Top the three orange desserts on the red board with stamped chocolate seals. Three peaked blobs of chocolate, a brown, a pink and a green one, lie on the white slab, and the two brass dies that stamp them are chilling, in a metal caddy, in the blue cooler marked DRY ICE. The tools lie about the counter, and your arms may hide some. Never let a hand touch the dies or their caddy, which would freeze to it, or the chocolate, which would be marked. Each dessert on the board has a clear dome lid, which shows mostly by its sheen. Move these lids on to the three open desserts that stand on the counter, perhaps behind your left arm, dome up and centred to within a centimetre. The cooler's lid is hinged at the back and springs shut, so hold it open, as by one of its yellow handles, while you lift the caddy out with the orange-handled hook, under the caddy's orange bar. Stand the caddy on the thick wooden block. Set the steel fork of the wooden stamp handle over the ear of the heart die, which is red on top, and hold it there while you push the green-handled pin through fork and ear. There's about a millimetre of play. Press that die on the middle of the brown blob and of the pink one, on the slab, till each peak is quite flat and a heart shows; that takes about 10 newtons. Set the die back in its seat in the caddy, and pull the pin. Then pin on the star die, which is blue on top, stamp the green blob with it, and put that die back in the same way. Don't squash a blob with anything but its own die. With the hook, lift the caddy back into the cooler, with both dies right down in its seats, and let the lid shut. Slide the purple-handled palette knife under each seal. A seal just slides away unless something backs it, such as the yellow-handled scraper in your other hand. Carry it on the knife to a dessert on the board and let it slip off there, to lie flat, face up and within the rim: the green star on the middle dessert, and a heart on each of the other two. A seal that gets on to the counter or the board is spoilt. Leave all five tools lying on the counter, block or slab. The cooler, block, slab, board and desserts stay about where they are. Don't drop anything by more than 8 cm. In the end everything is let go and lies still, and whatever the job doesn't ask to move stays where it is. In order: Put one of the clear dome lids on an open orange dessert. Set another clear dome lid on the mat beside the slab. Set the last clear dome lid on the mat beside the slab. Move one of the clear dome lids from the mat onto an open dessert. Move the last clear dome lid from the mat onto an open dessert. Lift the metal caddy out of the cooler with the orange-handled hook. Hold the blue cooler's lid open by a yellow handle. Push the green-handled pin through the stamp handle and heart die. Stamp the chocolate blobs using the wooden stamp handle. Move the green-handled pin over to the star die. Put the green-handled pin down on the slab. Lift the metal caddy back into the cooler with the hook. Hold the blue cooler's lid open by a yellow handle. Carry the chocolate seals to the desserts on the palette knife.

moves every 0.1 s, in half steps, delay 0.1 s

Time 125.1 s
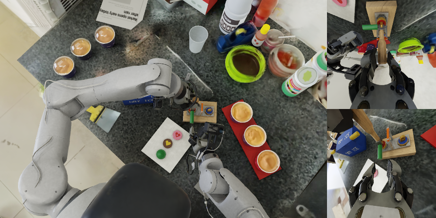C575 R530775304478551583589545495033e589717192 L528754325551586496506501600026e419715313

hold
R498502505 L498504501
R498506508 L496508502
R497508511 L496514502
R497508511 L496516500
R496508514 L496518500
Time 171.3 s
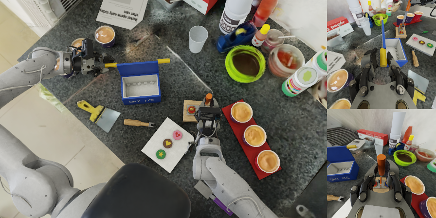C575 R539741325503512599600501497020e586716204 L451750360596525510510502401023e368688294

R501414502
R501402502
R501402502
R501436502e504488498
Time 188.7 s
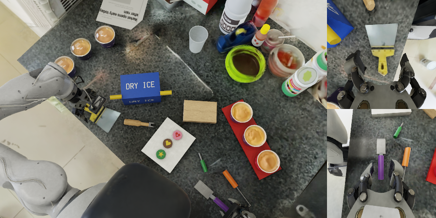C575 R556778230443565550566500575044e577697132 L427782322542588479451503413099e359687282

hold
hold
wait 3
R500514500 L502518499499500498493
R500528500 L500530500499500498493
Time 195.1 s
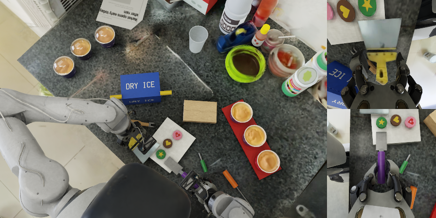C575 R524780254449573545566500575022e591706160 L471783291526595481434503425076e378704302

R498494505
R498494505
R499494507
R499494507
R498494505
R500494504
R500494504
R500494504
R498494505
R497498506 L505504497
R495502507 L509506495499500498490
R493506508 L504508495
R492508507 L499510498
R484504513 L499506498
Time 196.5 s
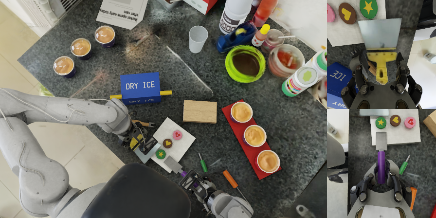C575 R524781255449573546566499575022e591707161 L472784291527594481434504425076e379705302

R478500519
R475498521
R473498522
R474496523
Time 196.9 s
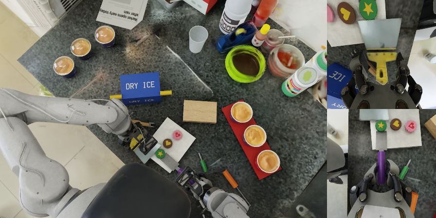C575 R520782258449573546566499575022e592709166 L472784291527594481434504425076e379705302

R474496523
R474496523
R475496521
R483496514
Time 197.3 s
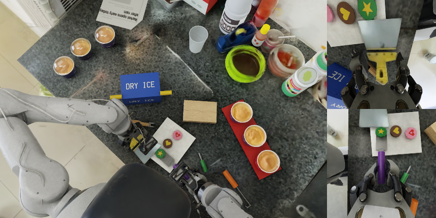C575 R516782262449573546566499575022e592711172 L472784291527594481434503425076e379705302

R491496509
R498498505
R504496500
R509496495501498502490
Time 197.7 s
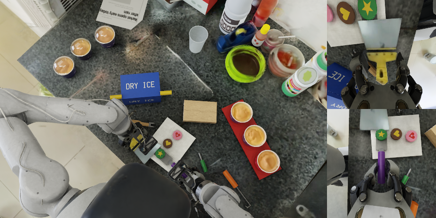C575 R514782263449573545566499575022e592711174 L472784291527594481434503425076e379705302

R511494494
R508496498
R506494499506502506490
R505492497511500512490
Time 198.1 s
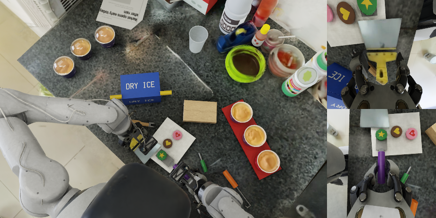C575 R516781261448572546565500576022e592710171 L472784291526594481434503425076e379705302

R508496493509500513490
R511498494508502511490
R508498498506502506490
R504500500
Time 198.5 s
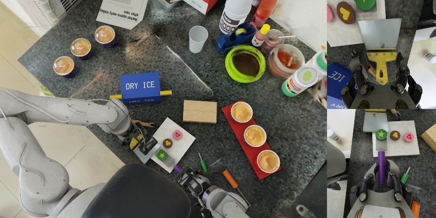C575 R517780260442564550565499576022e591710166 L472784291526594481434503425076e379705302

hold
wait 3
R515488503500502500490 L501492513
R532478505497502499490 L498484526500502500490
R556470506499514498490 L511488542502504499490
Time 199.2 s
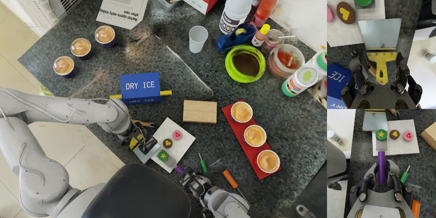C575 R519779260442564550566501576022e591709164 L472784292526594480433502426076e379705302

R568466504501528497490 L524494548502506499490
R554476498501524497490 L524496535
R551474497502524499490 L524496535501506497490
R560470497500530500490 L527498540499508498490
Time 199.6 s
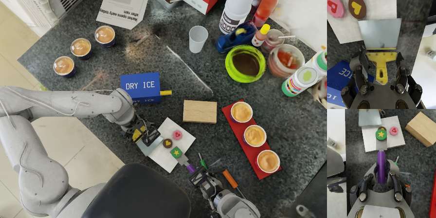C575 R530774260451565558576500565022e589705156 L475783299525594479430503428076e383706304

R551476497499522498490 L525498537
R551476497501524497490 L524498528502504499490
R564472499502530499490 L527502524500506500490
R549478498500522500490 L520502521e524492514
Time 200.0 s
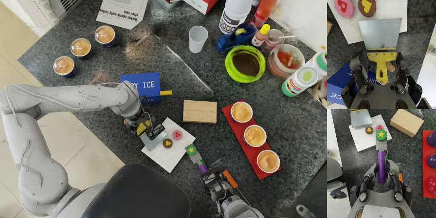C575 R540769260463565566587501549022e586701147 L479783305524594478427503432076e388707307

R553484501499524498490 L510500510e509484509
R563482502500532500490 L500500504
R547486502502522499490
R548490504501522497490
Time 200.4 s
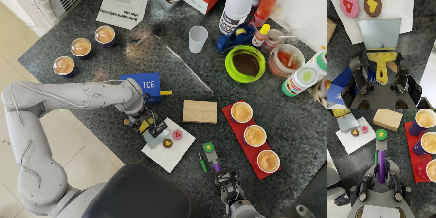C575 R552766260476565572595501531022e584699142 L481783307524594478427503432076e391706309

R564490508499530498490
R547492506500522500490 Le500482504
R550494507502522499490 Le503480505
R564496508500530500490 L497498504
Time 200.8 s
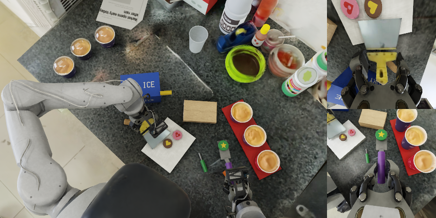C575 R562765261489566574599501514022e583698140 L482783307525594477427503432076e391705309

R548498508499522498490
R541496507499518498490
R542496509500520500490
R543496508502520499490
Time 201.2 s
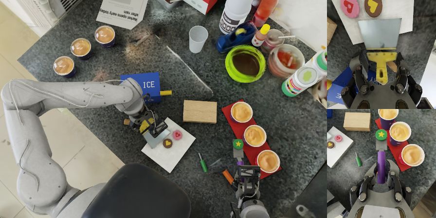C575 R572765262502566575600501497022e583699141 L482783307525594478427503432076e391703310

R529496507502514499490 Le502482504
R523500505497510499490 Le503478505
R520502507497508499490 L497500504
R518502508497508499490
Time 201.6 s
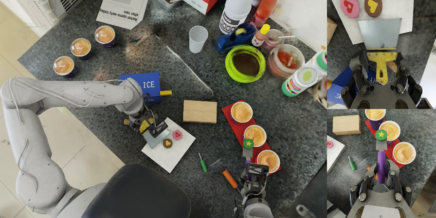C575 R578765263510567573599500486022e584699142 L481783307525594478427503432076e392701310

R515502506498506501490
R512500505500506500490
R512500505
R510500506498504501490 Le504484503
